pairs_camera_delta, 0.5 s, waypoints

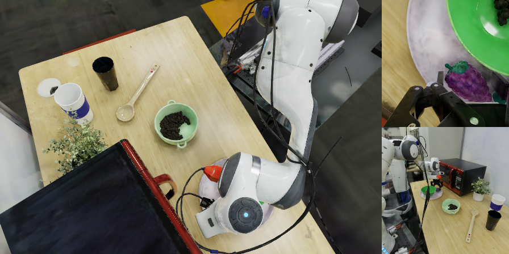R 91 259 898, -5 24 97, 93 36 -4, 71. Camera 940, -1 -45 -89

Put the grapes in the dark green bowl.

position x=+0 y=+0 z=+4 rotation rx=-1.4 ry=+0.9 rz=+0.1 grip=+1
